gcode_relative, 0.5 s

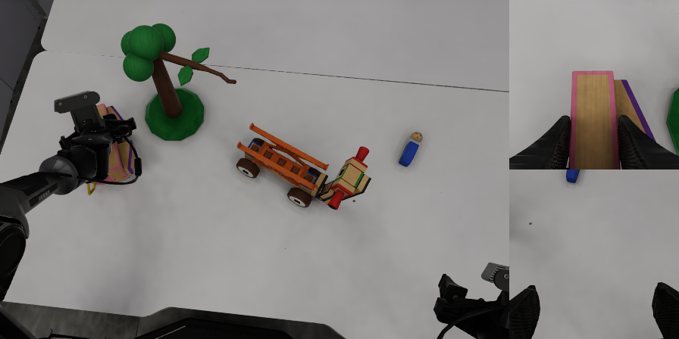R 197 -326 259, 59 -5 -80, -9 -100 -1, 75. L 448 355 84, 60 34 -72, 47 -88 -2, 31. Camera 108 -23 870, 34 5 -94, 15 -99 0

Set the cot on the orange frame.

T1 G91 G1 X0.0 Y0.0 Z0.0 A0.0 B0.0 C0.0 S76.1
T2 G91 G1 X-0.1 Y0.0 Z-0.3 A0.3 B0.2 C-0.2 S19.6
